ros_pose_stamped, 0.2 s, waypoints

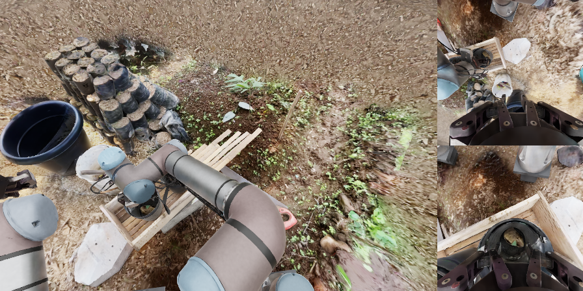R 372 232 208, -9 -7 -99, -21 98 -5, 61. L 314 460 538, 41 10 -91, -38 92 -7, 40. Camera 4 -24 1112, 56 -6 -83, -12 -99 0
right_pose: {position: {x: 0.3724, y: 0.2321, z: 0.2084}, orientation: {x: 0.103, y: -0.993, z: 0.030, w: 0.048}}
right_gripper: {position: 0.0608}
left_pose: {position: {x: 0.3144, y: 0.4597, z: 0.5377}, orientation: {x: -0.200, y: 0.956, z: 0.006, w: 0.217}}
left_gripper: {position: 0.0396}

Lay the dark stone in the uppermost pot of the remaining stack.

right_pose: {position: {x: 0.3714, y: 0.2332, z: 0.2270}, orientation: {x: 0.104, y: -0.993, z: 0.030, w: 0.047}}
right_gripper: {position: 0.0603}
left_pose: {position: {x: 0.3145, y: 0.4599, z: 0.5377}, orientation: {x: -0.200, y: 0.956, z: 0.006, w: 0.216}}
left_gripper: {position: 0.0399}
